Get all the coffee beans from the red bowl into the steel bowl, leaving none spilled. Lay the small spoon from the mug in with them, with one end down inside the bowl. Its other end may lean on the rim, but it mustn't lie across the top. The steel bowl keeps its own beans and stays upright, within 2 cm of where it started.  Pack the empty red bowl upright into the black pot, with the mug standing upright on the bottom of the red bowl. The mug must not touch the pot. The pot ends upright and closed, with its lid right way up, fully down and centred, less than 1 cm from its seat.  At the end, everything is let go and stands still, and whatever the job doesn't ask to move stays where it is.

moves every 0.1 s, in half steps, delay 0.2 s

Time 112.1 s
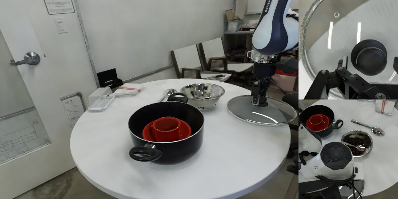C525 R601592413500600500425500434076e613428366

hold
hold
hold
hold
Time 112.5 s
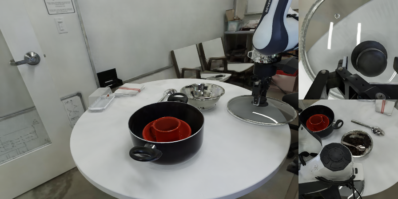C525 R601593412500600500426499433076e613428366

hold
R500498500501500498460
R500498500501500498460
R500498500501500498460
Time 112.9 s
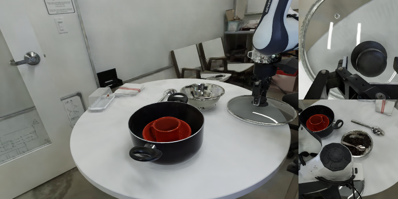C525 R601593412500600500426499433073e613428366

R500498500501500498460
R500498500501500498460
R500498500500500500460
R502498501500500500460
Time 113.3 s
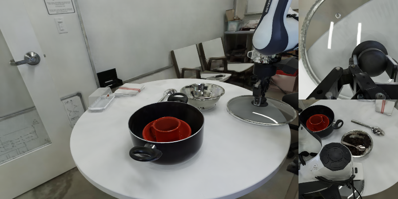C525 R600593412500600500426500433045e613428366

R502498501500500500460
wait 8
R502478501
R502456501
R500406500
R496360499
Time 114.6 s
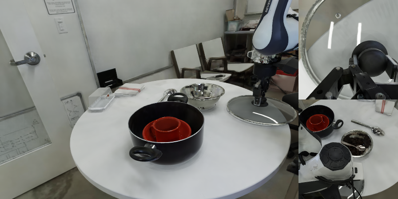C525 R601592412500600500426500433045e613426364

R476320491
R456296480
R410322455
R373358433
